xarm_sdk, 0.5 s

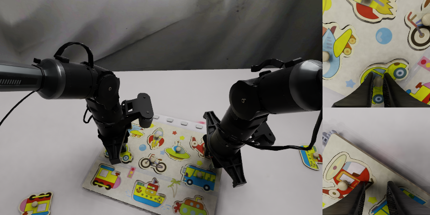R 304 -142 42, 20 14 -97, -94 -25 -23, 26. L 344 78 43, 10 -6 -99, -98 -20 -9, 11. Camera 6 -37 477, 74 3 -67, 1 -100 -3
right.set_servo_cartesian([304.4, -141.8, 41.8, -166.5, 4.7, -73.9])
right.set_gripper_position(218)
left.set_servo_cartesian([344.3, 77.9, 43.2, -174.8, -4.6, -79.1])
left.set_gripper_position(94)

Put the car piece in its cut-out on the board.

right.set_servo_cartesian([305.4, -141.1, 39.8, -166.3, 5.1, -74.2])
left.set_servo_cartesian([342.8, 76.5, 36.7, -175.2, -4.8, -78.7])
left.set_gripper_position(0)
